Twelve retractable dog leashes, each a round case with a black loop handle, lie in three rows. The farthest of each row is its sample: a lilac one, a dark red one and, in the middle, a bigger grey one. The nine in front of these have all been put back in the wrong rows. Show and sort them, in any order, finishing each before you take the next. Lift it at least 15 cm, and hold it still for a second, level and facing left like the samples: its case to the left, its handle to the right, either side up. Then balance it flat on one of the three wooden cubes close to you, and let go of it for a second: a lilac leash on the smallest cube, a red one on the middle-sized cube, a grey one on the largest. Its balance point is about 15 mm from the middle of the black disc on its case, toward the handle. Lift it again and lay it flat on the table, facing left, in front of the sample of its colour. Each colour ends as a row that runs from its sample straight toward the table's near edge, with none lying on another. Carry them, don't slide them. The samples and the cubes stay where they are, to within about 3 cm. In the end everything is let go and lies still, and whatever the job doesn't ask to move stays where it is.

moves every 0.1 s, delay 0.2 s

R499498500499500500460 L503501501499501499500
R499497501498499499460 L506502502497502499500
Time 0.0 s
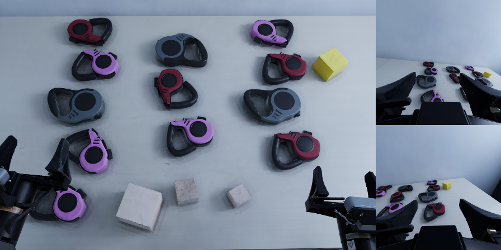C566 R586660298506521598600505493100 L439647309515512598598485487100

R497488504494498497460 L517508505490506495500
R497480507491497495478 L528514509483510491500
R496470514486495492491 L539525510472511486500
R495466520483495491500 L545534510464510483500
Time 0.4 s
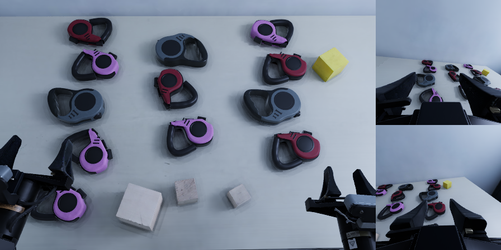C566 R586658298504525597600504495050 L442649309519517597597483484100

R496468529482494491500 L540538507462506485500
R497480522487496493500 L527531503470501492500
R497483525487495493500 L522535501468497495500
R497485533484495493500 L517542501464491499500
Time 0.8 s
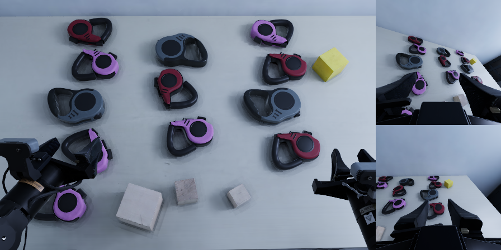C566 R585647305501541591600496501045 L455659311534546582591461484100

R497483543482493492500 L515549501459487501500
R496488551482491492500 L506550501462481507500
R495494555482490493500 L500549501465478512500
R495504558481490494500 L493544503472474516500
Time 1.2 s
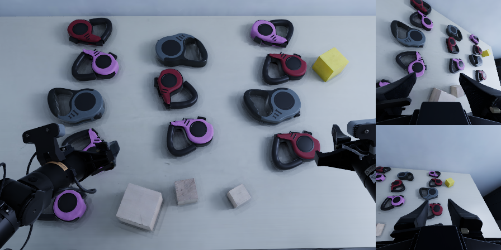C566 R584642317499556583599490509045 L461673311528576559590459511100

R495510560481490494500 L488539506478473520500
R495519561481489494500 L487530508487476520500
R494528561481489495500 L487522509493480518500
R493535560482488495500 L491513507497487513500
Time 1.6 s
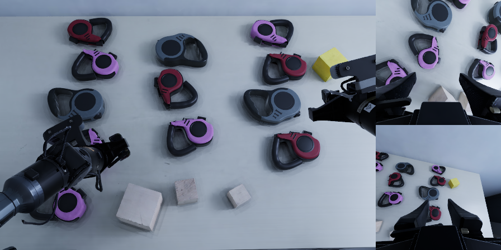C566 R581643338494574567596487523045 L459688312499594535588484545100

R493542558482488496500 L494507505499492508500
R491551555482487497500 L497503502499497505500
R490558552482486497500 L498502501499499503500
R490565546482486498500
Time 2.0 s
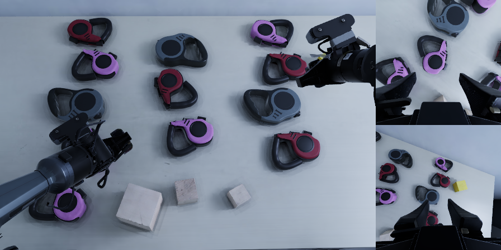C566 R580656359490586550592489538045 L456693315483594531581496558100

R489570541482486498500
R490564530485488499500
R491556521487490499500
R493536511492493500500
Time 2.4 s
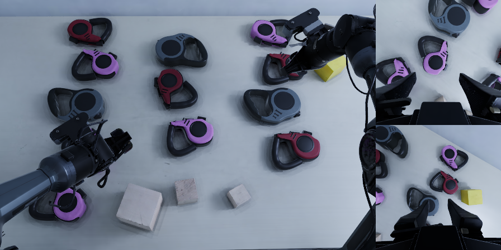C566 R577682376486595527585497553045 L456693315481594530581497559100

R494520506495495500500
R496507502498497501500
R497501501
R497499500
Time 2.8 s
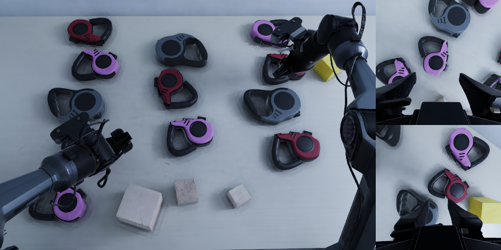C566 R575692379485597519582501558045 L456693315481593530581498559100

R498499500
hold
hold
hold
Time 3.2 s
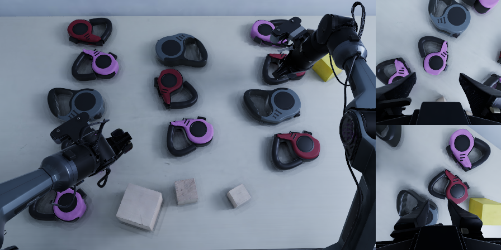C566 R575692379484597519581501558045 L456693315480593530581498559100

hold
hold
hold
L499499500
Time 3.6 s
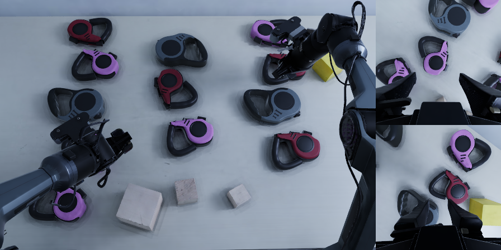C566 R575692379484597519581502559045 L456693315480593530581498559100

L497499500
L494504502501499501500
L491510504
L489521506
L488531507501499501500
L490534508500500500500
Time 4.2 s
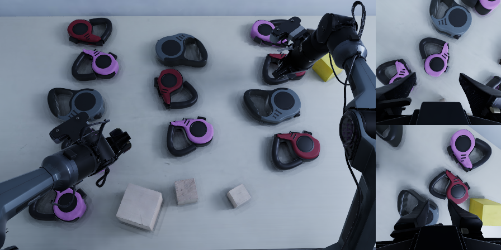C566 R575692379484597519581502559045 L454695316479593530581500559100

L492533508
L493527506
L494522504499500498500
L496514502
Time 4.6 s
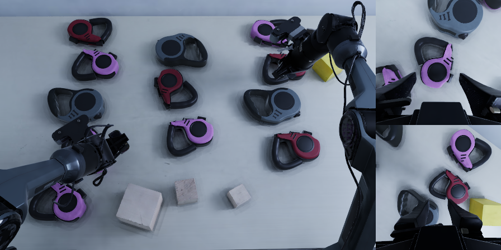C566 R575692379484597519581502559045 L452705319478593530581500559100

L497508500
L498504498
L498503498
L498503497
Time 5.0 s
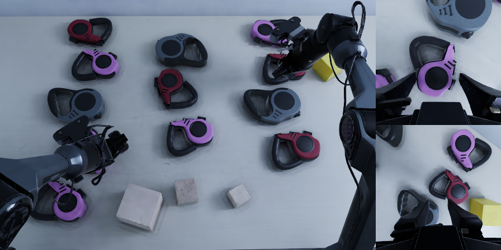C566 R575692379484597519581502559045 L451709320479593530581499559100

L498503497
L499502497499500499460
L499501499500500499460
L500501499500501500460
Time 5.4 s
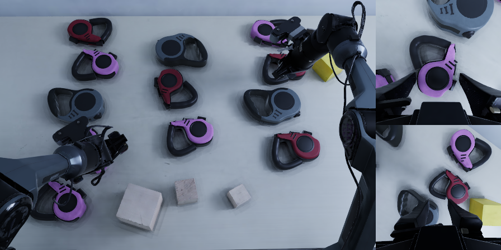C566 R575692379484597519581502559045 L451709320480593530581499559093

L500501499500500500460
L500500499500500500460
L500500499500500500460
hold
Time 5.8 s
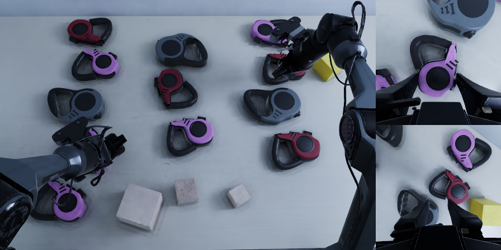C566 R575692379484597519581502559045 L450709320480593530581499559084

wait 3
L501497499
L501493498
L501480498
L501466499
L503457500500503501490
L508455502499507500490
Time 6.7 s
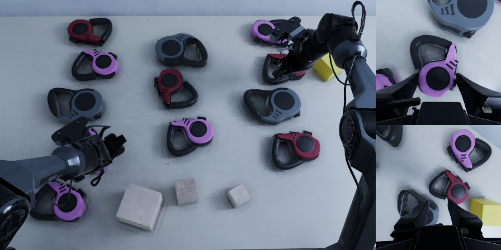C566 R575692379484597519581502559045 L450707319480593529581499558084

L518462502496518500490
L528469500493528500490
L538474498492539500490
L544476496491545500490
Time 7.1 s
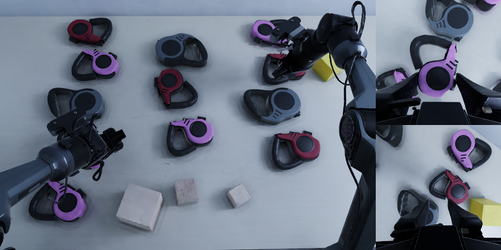C566 R575692379484597519581502559045 L452696318481594528587503549084

L547475494492549499490
L549475492493550498490
L550474489495551497490
L551472487496552496490
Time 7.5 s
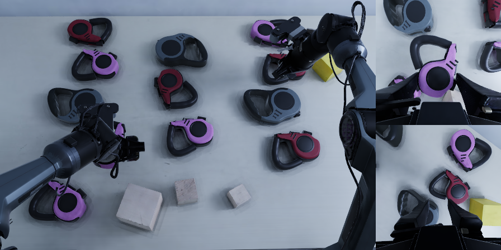C566 R575692379484597519581502559045 L464691315493597523600507502084

L552470485497554494490
L553468483498555493490
L553466480500556491490
L554465477502556489490
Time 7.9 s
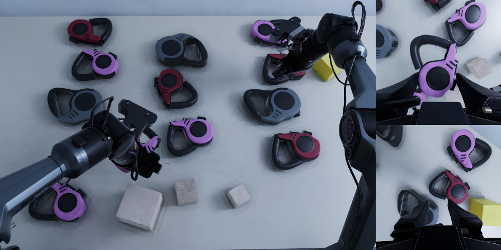C566 R575692379484597519581502559045 L477685309506599515584503446084

L552463474504556488490
L551461473505556487490
L545463475506548487490
L539466477506541487490
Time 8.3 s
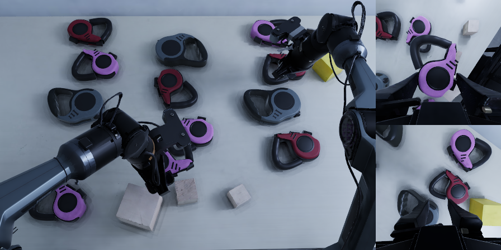C566 R575692379484597519581502559045 L491678301521598505537497407084

L527473483504527490490
L518478489503517492490
L512482493502508494490
L509484496501504495490
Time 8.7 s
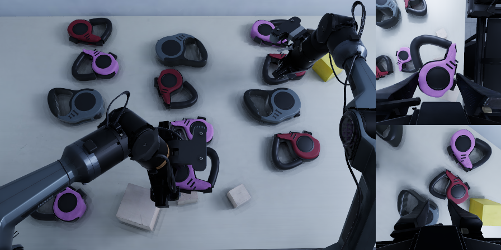C566 R575692379484597519581502559045 L500672296531595497495498400084

L508485497501502496490
L508485497501502496490
L508485497501501496490
L508486497501501496490
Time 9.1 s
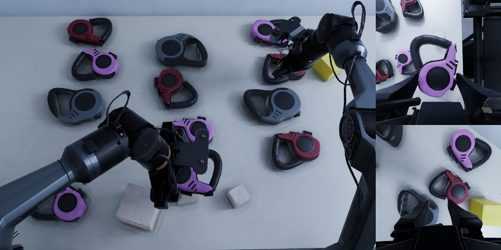C566 R575692379484597519581502559045 L500672295532595496492499400084

L506488498501501496490
L504492499
L502496499
hold
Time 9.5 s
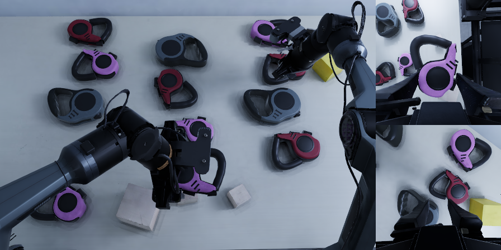C566 R575692379484597519581502559045 L502669295534594497491500400084

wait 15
L502502501
L505502501500501500490
L519508503500504500490
L532515504500507500490
L549527503500511500490
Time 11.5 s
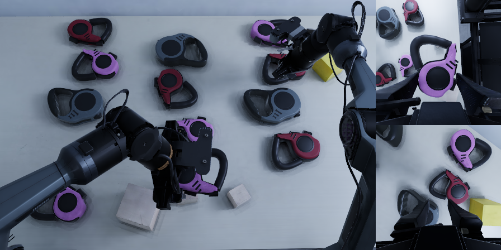C566 R575692379484597519581502559045 L503668294535593497489500401084

L560536501500513500490
L561542498501513500490
L556544495501512499490
L541545496500508499490
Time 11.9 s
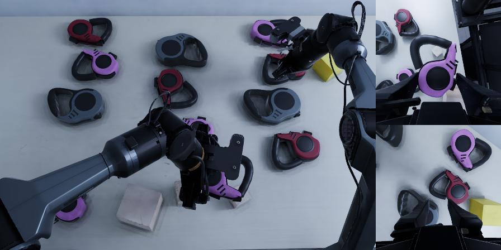C566 R575692379484597519581502559045 L518675294535593492477500403084

L528545497500506499490
L515540500
L508535502
L502528502
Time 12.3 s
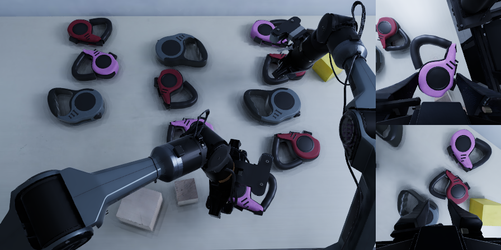C566 R575692379484597519581502559045 L531689292534593488466501406084

L499524501
L498518501
L498514501
L497511501
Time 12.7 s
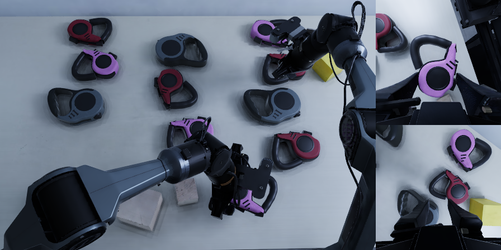C566 R575692379484597519581502559045 L533696292536593489466502406084

L497509501
L497509500
L497509500
L497509500
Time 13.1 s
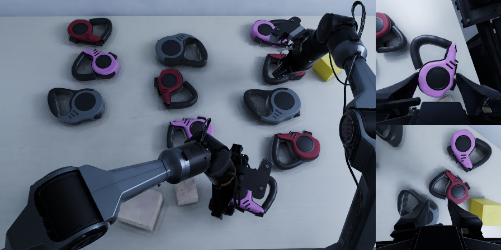C566 R575692379484597519581502559045 L533697293536593489466502406084

L497507500
L498504500500499502516
L499502501500499501516
L499501501500499501514
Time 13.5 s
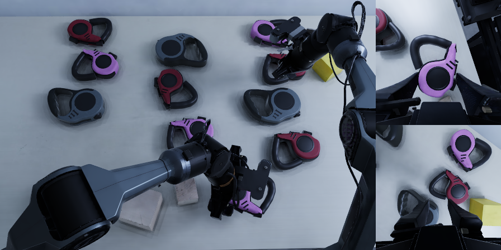C566 R575692379484597519581502559045 L532699292535593488466501406085

hold
hold
hold
hold
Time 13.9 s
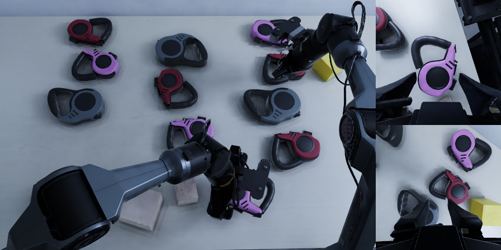C566 R575692379484597519581502559045 L532699292535593489467501406099

hold
hold
hold
hold
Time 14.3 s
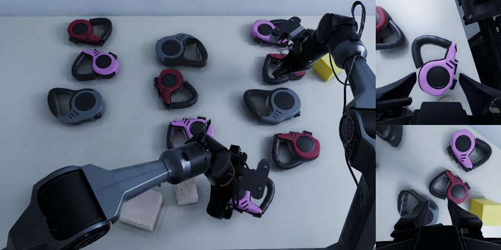C566 R575692379484597519581502559045 L532699293534593489467501406099

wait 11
L500500500500500500460
L500500500500500500460
L500500500500500500460
L500500500500500500460
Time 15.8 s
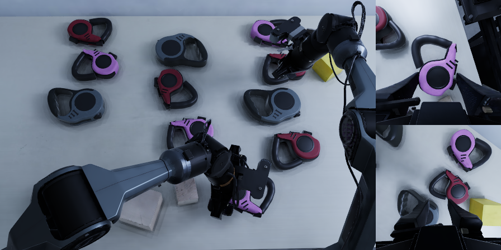C566 R575692379484597519581502559045 L532699293534593489467501406085

L500500500500500500460
L500500500500500500460
hold
hold
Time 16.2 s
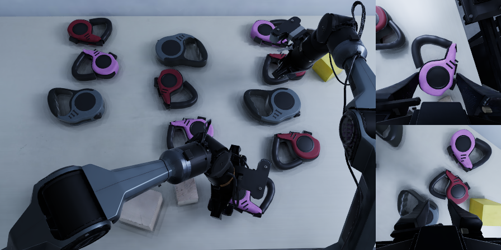C566 R575692379484597519581502559045 L532699293534593489467501406084

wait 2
L500497500
L499494501
L498481501
L499469502
L505460502
L511454503502498498490
L527465506502495498490
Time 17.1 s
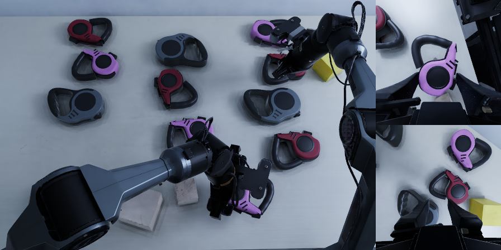C566 R575692379484597519581502559045 L531696292531594487466499406084

L540477508502491498490
L555496506502488498490
L561511504501485499490
L557520501501485499490
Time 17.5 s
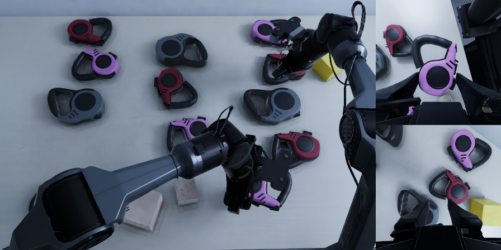C566 R575692379484597519581502559045 L541686294534594491472501404084

L551522499501485498490
L536525499501489497490
L525528500501492497490
L515526501501496497490
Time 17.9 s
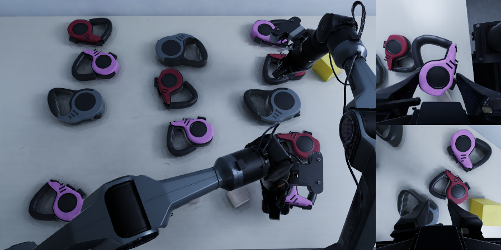C566 R575692379484597519581502559045 L559695293533594497487502401084

L511522504501498496490
L508514505502498495490
L507510505502499496490
L506505503501499496490
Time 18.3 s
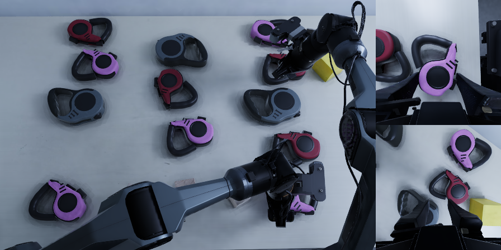C566 R575692379484597519581502559045 L563706291533594498491502400084

L505500503501500497490
L504499503
L503499502
L503499502
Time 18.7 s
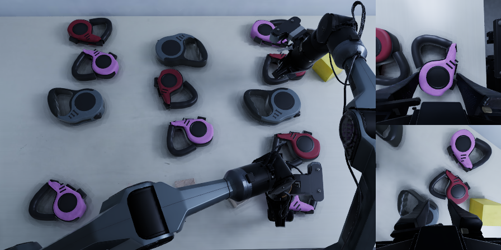C566 R575692379484597519581502559045 L564708292534594500491503400084

L503499502
L503499501500500498516
L502499501500500498516
L501499500500499499514
hold
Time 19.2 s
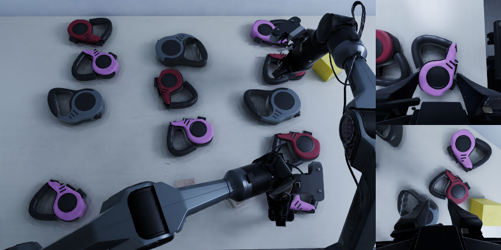C566 R575692379484597519581502559045 L564708293536593500491503400091

hold
hold
hold
hold
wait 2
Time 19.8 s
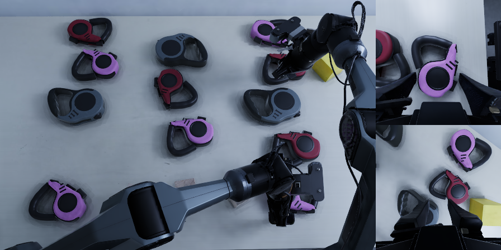C566 R575692379484597519581502559045 L565709292536593500492503400099

hold
hold
hold
hold
